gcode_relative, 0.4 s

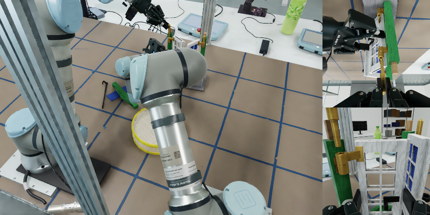R 637 42 168, 84 -49 -23, -51 -86 0, 69. L 647 106 303, 6 -78 -62, 100 7 1, 9. Camera -367 -279 928, 63 26 -73, 37 -93 0

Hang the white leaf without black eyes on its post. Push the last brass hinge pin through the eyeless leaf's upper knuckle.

T1 G91 G1 X0.0 Y0.0 Z0.0 A0.0 B0.0 C0.0 S29.2
T2 G91 G1 X-0.5 Y-0.8 Z-3.4 A0.0 B0.0 C0.0 S0.0
